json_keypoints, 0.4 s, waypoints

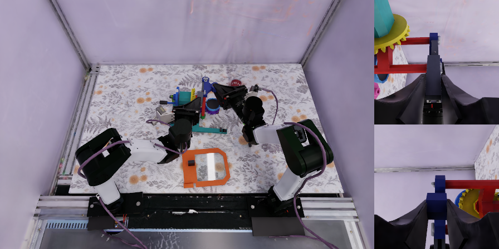R 418 -88 226, 89 45 3, 1 5 -100, 24. L 349 -7 226, 100 -8 -1, 1 -3 100, 18. Camera -194 15 965, 51 2 -86, 1 -100 -1
{"right": {"points": [311.0, -142.0, 222.3, 418.1, -89.2, 247.5, 418.4, -87.0, 203.7]}, "left": {"points": [229.8, 3.5, 227.2, 349.6, -7.2, 244.8, 349.2, -6.1, 206.8]}}

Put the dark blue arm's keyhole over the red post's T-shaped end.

{"right": {"points": [311.4, -140.8, 220.8, 418.2, -86.7, 233.6, 418.2, -85.6, 213.6]}, "left": {"points": [239.8, -0.5, 227.4, 359.5, -8.8, 237.5, 359.6, -8.1, 217.5]}}
